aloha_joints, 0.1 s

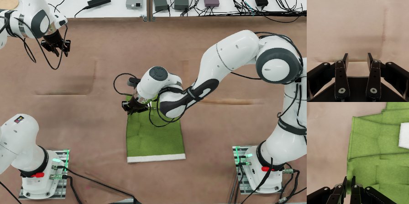R joints 23 36 44 -117 -36 161 89, 230 112 101, -1 39 -92, 0 -92 -39, 12. L joints 57 0 -64 -129 -1 127 -6, 514 453 211, -1 0 -100, -3 -100 0, 42. Camera -233 20 1125, 45 -2 -89, -3 -100 1
[0.998, -0.004, -1.120, -2.246, -0.010, 2.225, -0.110, 0.47, 0.402, 0.633, 0.764, -2.048, -0.636, 2.804, 1.554, 0.13]

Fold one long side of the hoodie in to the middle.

[0.998, -0.004, -1.120, -2.246, -0.010, 2.225, -0.110, 0.48, 0.198, 0.496, 0.824, -2.355, -0.654, 3.109, 1.507, 0.00]
